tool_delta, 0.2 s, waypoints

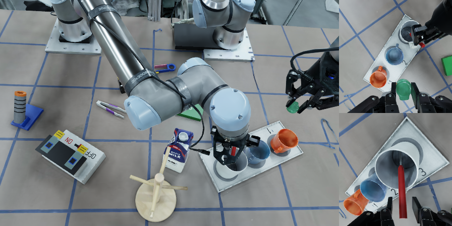R 262 634 277, 38 91 17, -88 29 38, 36. L 369 459 310, 0 100 0, -85 0 53, 27. Camera 772, 7 86 51, 100 -8 0

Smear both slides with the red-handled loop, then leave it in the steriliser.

R500500505500500500499 L500500500500500500473
